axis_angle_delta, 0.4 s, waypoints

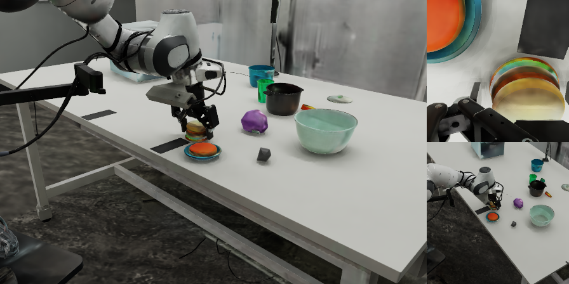R 791 -160 9, 20 -4 -98, 20 98 0, 87. Camera -111 -648 430, 83 40 -40, 44 -90 0

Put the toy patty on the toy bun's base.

position: -0.2 -0.1 1.3; rotation: -0.48 -0.87 0.12 0.1; gripper: 8.8
